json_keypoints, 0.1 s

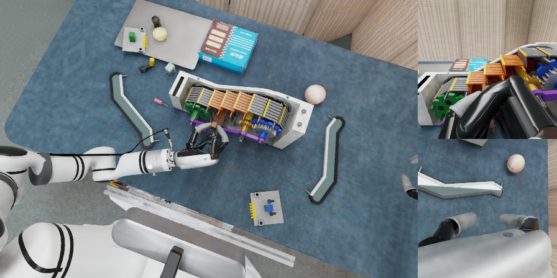R 349 -408 218, 43 40 -81, 88 -1 47, 30, tips 3 97 123, -7 125 146, -14 81 85, -30 80 74, -46 82 66. L 324 41 145, 98 -7 -17, -7 -100 1, 12, tips 7 100 116, 27 112 141, 22 86 74, 40 82 70, 57 84 62. Camera 138 -5 751, 24 8 -97, 33 -94 1
{"right": {"points": [296.6, -455.3, 315.1, 326.6, -407.4, 206.3, 371.0, -408.1, 229.8], "thumb": [2.8, 97.0, 123.2], "index": [-7.5, 124.9, 146.0], "middle": [-13.6, 80.8, 85.4], "ring": [-29.8, 80.4, 74.2], "little": [-46.4, 81.9, 66.3]}, "left": {"points": [206.0, 48.9, 165.0, 322.9, 24.9, 144.9, 325.0, 57.0, 144.6], "thumb": [6.6, 99.7, 115.7], "index": [27.2, 112.3, 141.2], "middle": [21.6, 86.0, 73.6], "ring": [40.4, 81.7, 69.7], "little": [56.8, 83.9, 61.6]}}

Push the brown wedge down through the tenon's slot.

{"right": {"points": [296.8, -455.2, 315.3, 325.3, -407.3, 205.7, 372.7, -407.9, 230.9], "thumb": [2.8, 97.3, 122.7], "index": [-7.5, 124.8, 145.9], "little": [-46.5, 81.8, 66.5]}, "left": {"points": [205.3, 48.0, 162.9, 322.6, 29.4, 143.0, 324.0, 49.4, 142.7], "thumb": [6.7, 99.4, 116.3], "index": [27.2, 112.1, 141.1], "little": [56.8, 83.9, 61.7]}}
